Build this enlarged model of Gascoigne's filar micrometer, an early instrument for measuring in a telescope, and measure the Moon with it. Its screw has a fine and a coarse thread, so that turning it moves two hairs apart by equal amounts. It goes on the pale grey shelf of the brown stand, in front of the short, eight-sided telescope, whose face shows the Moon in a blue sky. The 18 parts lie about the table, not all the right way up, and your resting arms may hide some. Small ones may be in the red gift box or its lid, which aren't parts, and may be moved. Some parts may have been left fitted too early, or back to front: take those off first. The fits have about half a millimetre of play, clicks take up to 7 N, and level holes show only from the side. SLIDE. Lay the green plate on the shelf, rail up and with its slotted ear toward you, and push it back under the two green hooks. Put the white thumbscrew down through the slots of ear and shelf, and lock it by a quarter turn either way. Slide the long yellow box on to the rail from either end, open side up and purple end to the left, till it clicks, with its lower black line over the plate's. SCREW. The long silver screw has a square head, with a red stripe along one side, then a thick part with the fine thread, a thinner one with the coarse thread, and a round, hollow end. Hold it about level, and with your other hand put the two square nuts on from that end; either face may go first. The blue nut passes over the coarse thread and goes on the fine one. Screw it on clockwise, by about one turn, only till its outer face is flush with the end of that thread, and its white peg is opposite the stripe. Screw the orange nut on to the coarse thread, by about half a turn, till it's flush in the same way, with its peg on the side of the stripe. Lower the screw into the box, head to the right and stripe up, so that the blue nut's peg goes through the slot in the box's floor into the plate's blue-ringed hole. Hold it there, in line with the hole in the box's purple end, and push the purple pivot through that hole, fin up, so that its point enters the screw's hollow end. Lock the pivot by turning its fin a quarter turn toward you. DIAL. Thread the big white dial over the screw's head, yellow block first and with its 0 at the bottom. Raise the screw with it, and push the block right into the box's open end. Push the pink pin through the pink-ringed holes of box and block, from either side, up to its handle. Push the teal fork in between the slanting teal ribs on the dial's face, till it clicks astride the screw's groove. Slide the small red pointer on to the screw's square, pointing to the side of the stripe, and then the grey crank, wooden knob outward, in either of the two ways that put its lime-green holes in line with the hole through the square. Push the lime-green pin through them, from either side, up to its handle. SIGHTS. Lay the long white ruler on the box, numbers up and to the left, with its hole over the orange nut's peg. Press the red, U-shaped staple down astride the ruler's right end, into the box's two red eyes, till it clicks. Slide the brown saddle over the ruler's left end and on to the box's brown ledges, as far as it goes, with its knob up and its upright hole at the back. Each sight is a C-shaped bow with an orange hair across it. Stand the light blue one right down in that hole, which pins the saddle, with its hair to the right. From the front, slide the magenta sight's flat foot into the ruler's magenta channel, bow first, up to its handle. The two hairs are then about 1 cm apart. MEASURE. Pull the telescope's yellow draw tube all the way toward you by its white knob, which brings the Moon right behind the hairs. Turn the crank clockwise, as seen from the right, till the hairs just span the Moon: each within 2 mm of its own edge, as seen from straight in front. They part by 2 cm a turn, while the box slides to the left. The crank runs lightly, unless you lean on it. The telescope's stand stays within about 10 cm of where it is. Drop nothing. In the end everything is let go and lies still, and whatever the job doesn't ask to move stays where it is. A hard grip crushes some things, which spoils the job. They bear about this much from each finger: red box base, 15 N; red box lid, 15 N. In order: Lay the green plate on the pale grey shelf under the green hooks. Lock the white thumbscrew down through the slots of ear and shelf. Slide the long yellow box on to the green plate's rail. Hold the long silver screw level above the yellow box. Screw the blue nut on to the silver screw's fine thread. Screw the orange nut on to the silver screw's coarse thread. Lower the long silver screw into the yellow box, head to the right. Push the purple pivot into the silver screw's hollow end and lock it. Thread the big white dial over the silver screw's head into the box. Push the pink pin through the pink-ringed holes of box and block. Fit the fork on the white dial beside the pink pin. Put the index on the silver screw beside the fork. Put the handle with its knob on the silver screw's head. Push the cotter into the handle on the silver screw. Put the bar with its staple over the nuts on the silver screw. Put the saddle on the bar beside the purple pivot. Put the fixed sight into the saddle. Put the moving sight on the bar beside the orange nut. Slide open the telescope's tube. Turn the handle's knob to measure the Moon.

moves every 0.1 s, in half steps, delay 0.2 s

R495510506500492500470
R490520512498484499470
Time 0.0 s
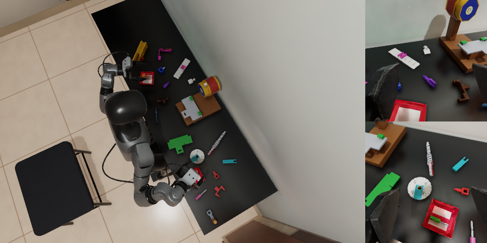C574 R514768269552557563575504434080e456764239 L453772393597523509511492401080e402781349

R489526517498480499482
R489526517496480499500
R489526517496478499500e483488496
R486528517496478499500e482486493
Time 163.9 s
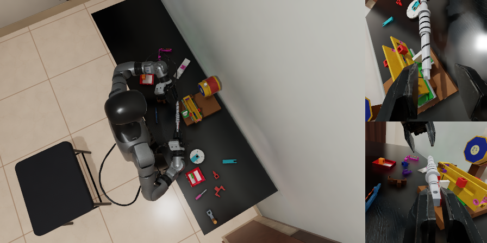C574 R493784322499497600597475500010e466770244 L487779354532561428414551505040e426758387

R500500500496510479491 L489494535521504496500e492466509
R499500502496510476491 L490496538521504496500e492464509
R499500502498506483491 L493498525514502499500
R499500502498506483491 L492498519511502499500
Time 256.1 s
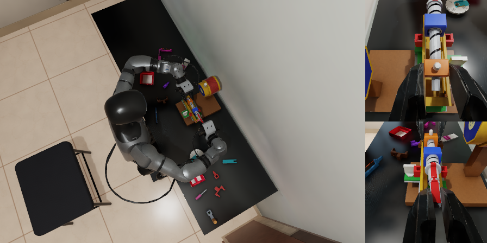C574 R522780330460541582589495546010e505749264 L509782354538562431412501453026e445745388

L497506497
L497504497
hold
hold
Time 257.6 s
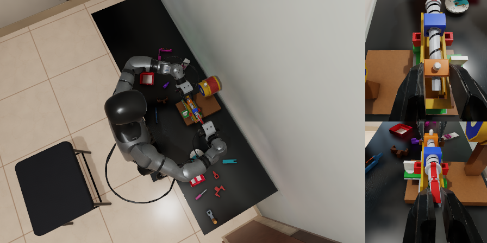C574 R522781329459541581588494547010e505750265 L509783354538561430412501453026e445745388

L499504502
L499504502
L499504502
L499504502
hold
R499504502502500501491 L499504502503500503490
R500506503505500504491 L499504502507500504490
R502508501506500505491 L499504502509500505490
R503506500508500506491 L500502500507500504490
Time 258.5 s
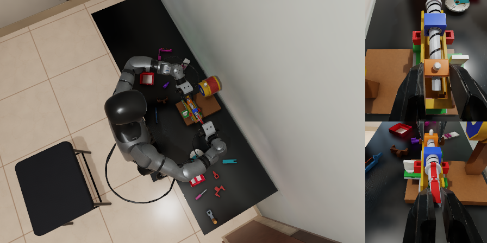C574 R522782329459541582588494547010e505751265 L509784354537562431412501453026e445745388

R501504498509500505491 L500500500507500504490
R501504498509500505491 L500500500507500504490
R503504500507500504491 L500500500507500504490
R502504501508500506491 L502500501507500504490
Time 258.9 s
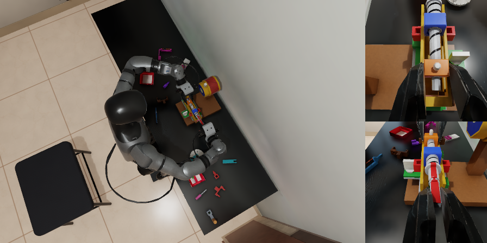C574 R522784329458536583588495547010e504754267 L509785354535567435412501453026e446744388

R502504501508500506491 L502500501507500504490
R501504498508502506491 L502500501507500504490
R501502498506500502491
hold
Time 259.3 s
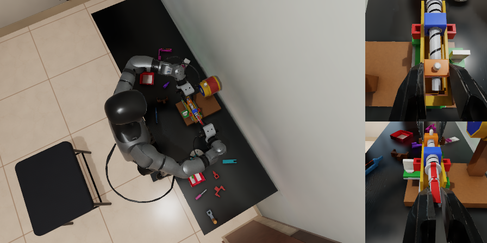C574 R522786329457533584588496547010e504756269 L509785354534570437412500453026e447744388

hold
R502496501
R502496501
R502496501
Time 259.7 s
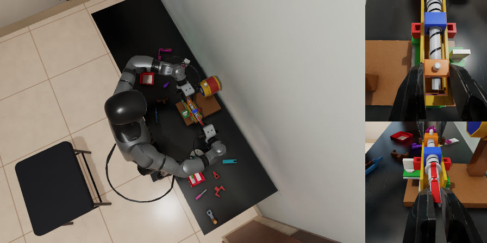C574 R522786329457531585588496547010e504757270 L509785354533571438412500453026e447743388

R502496501
hold
hold
hold
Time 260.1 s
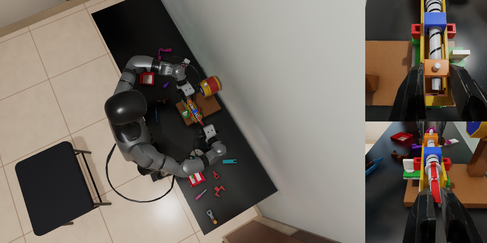C574 R522786329457531585588496547010e504757270 L509785354533571438412500453026e447743388

hold
L500500500500500500514
L500500500500500500512
L500500500500500500510
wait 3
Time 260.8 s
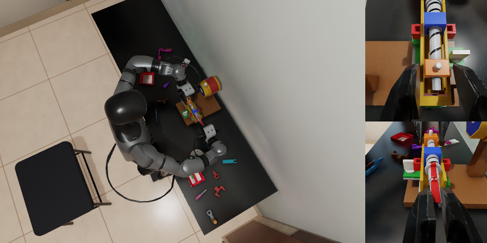C574 R522786329456530585588496547010e504757270 L509785354533571438412500453036e447743388

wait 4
R500504500499502502491
R500506500
R498510499499500504491
R498510499
R498512499496502505491
R500510497
R500512497496500505491
R499512494
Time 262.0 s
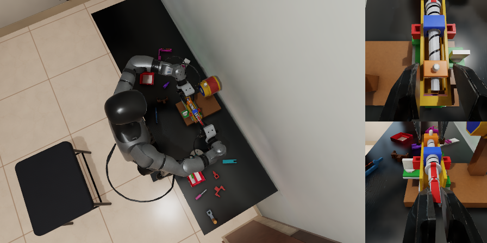C574 R522787329456530585588498547010e504758271 L509785354533571438412500453036e447743388

R500508497
hold
hold
hold
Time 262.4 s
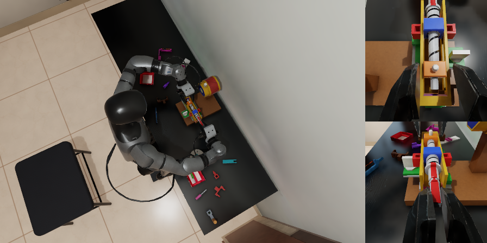C574 R522788329456530585589500546010e503758272 L509785354533571438412500453036e447743388

R500506500
R500508500
R500508500
R500508500
R500510500
R500510500
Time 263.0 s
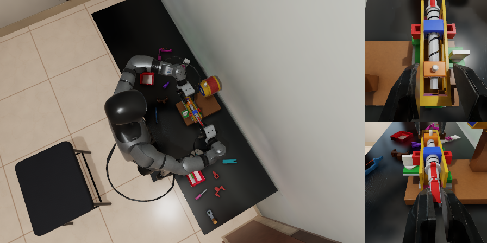C574 R522789329456530584589500546010e503759273 L509785354533571438412500453036e447743388

R500508500
R500508500
R500508500
R500506500
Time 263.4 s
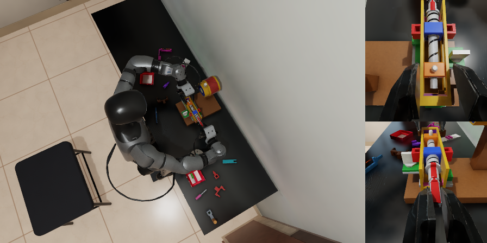C574 R522791329456530585589500546010e503760274 L509785354533571438412500453036e447743388

hold
hold
hold
L493476512
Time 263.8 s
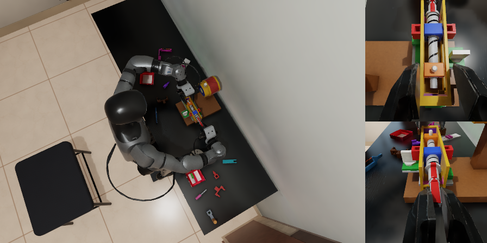C574 R522791329456530585589500546010e503760275 L509785354533571438412500453036e447742388

L487450525
L480426538
L475416537496498502500
L473450530496484502500
L473486524496470505500
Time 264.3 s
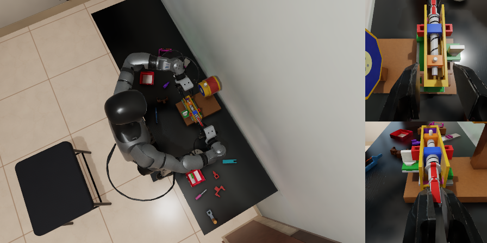C574 R522791329456530584589500546010e503760275 L507776360534572439412502453036e444739389

L470514517496460505500
L471524513496456505500
L471528513496456502500
L473530511496456502500
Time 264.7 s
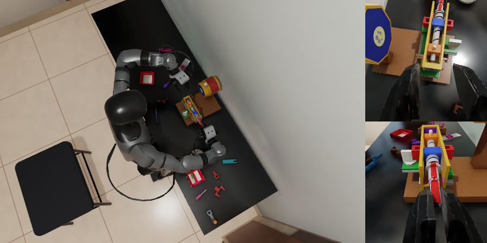C574 R522791329456531584589500546010e503760275 L502773365544572446422500437036e436735390

L474530513497456503500
L474528513496456505500
L473530514496454505500
L472532516495454503500
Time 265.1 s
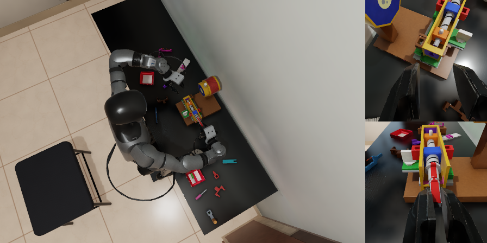C574 R522791329456531584589500546010e503760275 L497778368556572460442500419036e427734389

L470532514495454503500
L469534516495454503500
L469534516496454505500
L468536518496454505500
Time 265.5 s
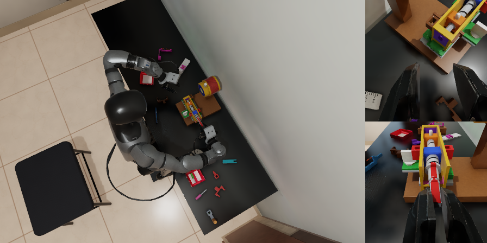C574 R522791329456531584589500546010e503760275 L493782372565573477466499406036e421732388

L466536516496452505500
L465536518495452506500
L465536518493452505500
L464538519495452506500
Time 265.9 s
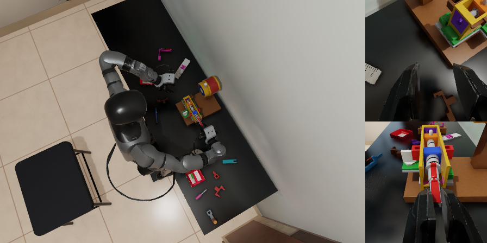C574 R522791329456531584589500546010e503760275 L488787375568573495493499400036e417731387

L464538519496450505500
L464538519496450505500
L462538518495452506500
L461538520495452506500
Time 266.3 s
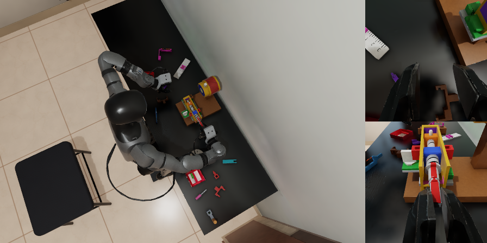C574 R522791329456531584589500546010e503760275 L483793379566574515524499403036e416732387

L459538518495452506500
L458540517498452506500
L459536518498454506500
L462532515498460506500
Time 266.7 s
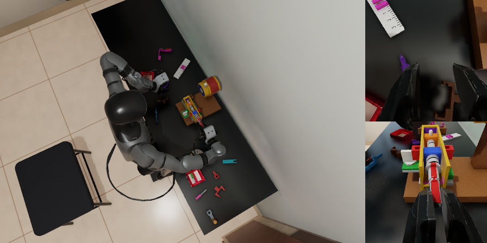C574 R522791329456531584589500546010e503760275 L479797382559575530547498412036e418735388

L467526515499468504500
L475520505499480504500
L477518507499484504500
L478518505499486504500e491518498
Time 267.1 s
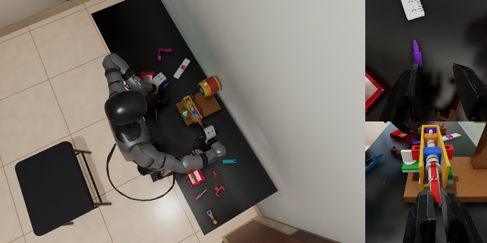C574 R522791329456531584589500546010e503760275 L475801385551576541565497424036e419740389

L476520504498486506500e491520498
L488510506500488503500
L494504508502488501500
L483512505499486504500
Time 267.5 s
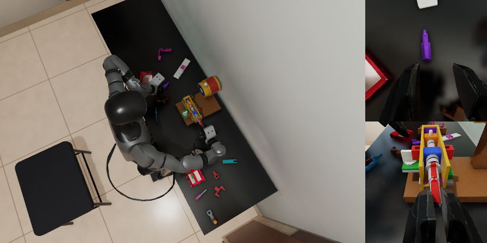C574 R522791329456531584589500546010e503760275 L472804386545577545572498430036e419743388

L479516504499488504500
L482514500499492504500
L486510499
L487508497
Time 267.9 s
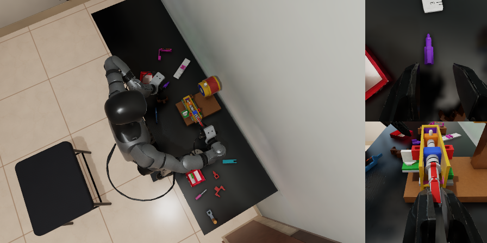C574 R522791329456531584589500546010e503760275 L472804387543576548576498436036e419745388

L487510497
L487508497
L490508497
L491504498
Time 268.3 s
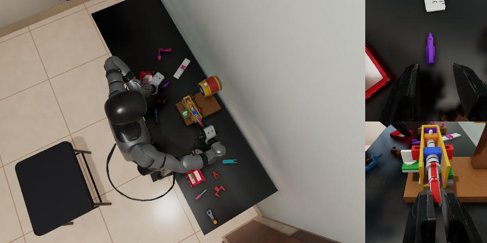C574 R522791329456531584589500546010e503760275 L471804387542576549577498436036e419745388

L494502498
hold
hold
hold
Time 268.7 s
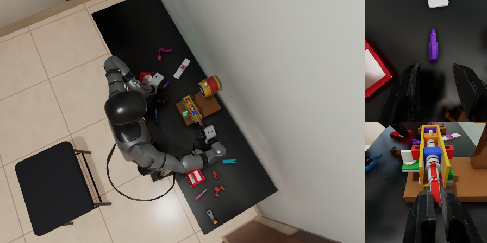C574 R522791329456531584589500546010e503760275 L470805387541577549577499436036e419745388

hold
L506516508500500500492
L511528514500500500492
L513536519502500501495
L509530518
L507524516
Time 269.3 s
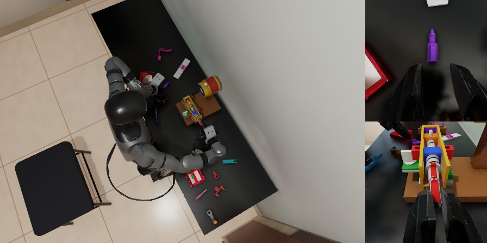C574 R522791329456531584589500546010e503760275 L471808388542577549577499436030e420747388

L509518515
L508516512
L508514509
L506512508
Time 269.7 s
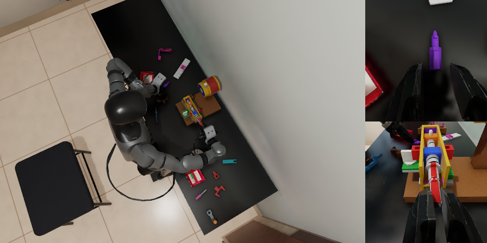C574 R522791329456531584589500546010e503760275 L472812390541577549577500436029e421749388

L506510508
L506510508
L506510508
L503506505
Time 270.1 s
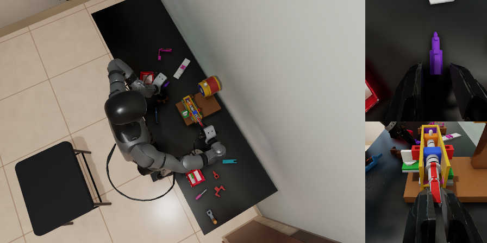C574 R522791329456531584589500546010e503760275 L473814392541577549577500436029e422751388

L502502504
hold
hold
hold
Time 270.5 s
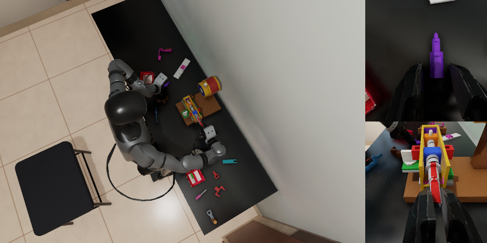C574 R522791329456531584589500546010e503760275 L474815392541577549577500436029e422751388

L502500501500498500471
L502500501500500500471
L502500501500500500485
L500500500500500500488
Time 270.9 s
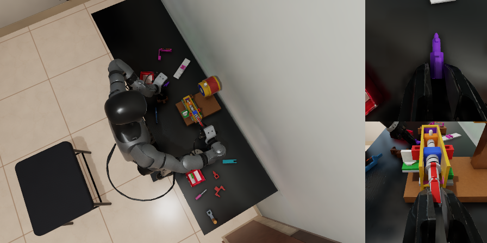C574 R522791329456531584589500546010e503760275 L474815392541577549577500436015e422751388

L500500500500500500488
L500500500500500500488
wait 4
L500470500
L500438500
L503428497500508500490
L507438488497516500490
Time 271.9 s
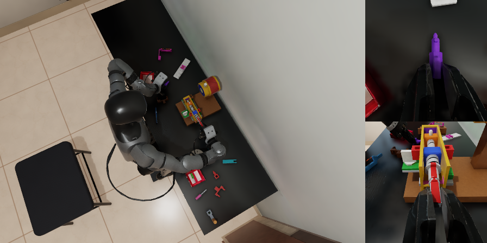C574 R522791329456531584589500546010e503760275 L474812393540577550577500436013e422749388

L511460483497530500490
L516474480497538500490
L519486480499544502490
L521488481499546502490
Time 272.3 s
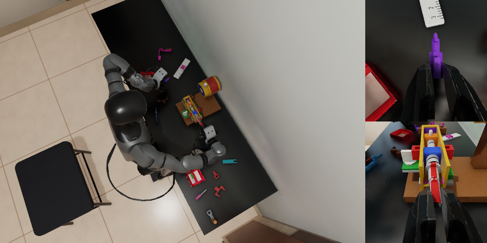C574 R522791329456531584589500546010e503760275 L475801392547577543568500426013e419739388

L521488486500548500490
L519488490503548500490
L519488490503548500490
L519488490503546500490
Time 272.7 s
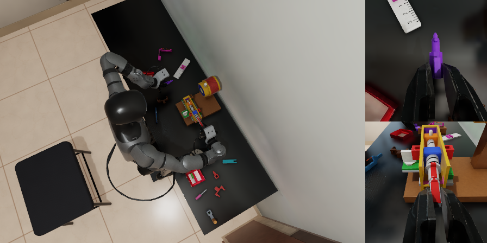C574 R522791329456531584589500546010e503760275 L478800389556578529548499412013e417735387

L520486491503546500490
L520486491503546500490
L519486492504546498490
L518486494504546498490
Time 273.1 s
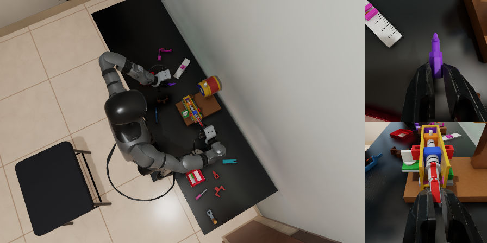C574 R522791329456531584589500546010e503760275 L482798385562578509518498402013e417733387

L518486494504546498490
L521484494504546498490
L521484494504546498490
L519484495504546498490
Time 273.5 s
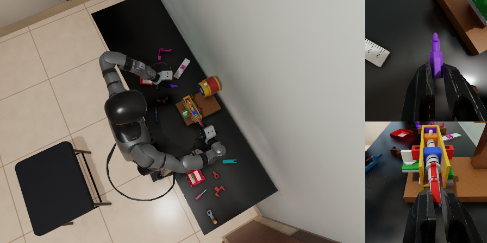C574 R522791329456531584589500546010e503760275 L484796383563577494493498400013e417733387

L519484495504546498490
L519484495504544498490
L521482496504544498490
L521482496504544498490
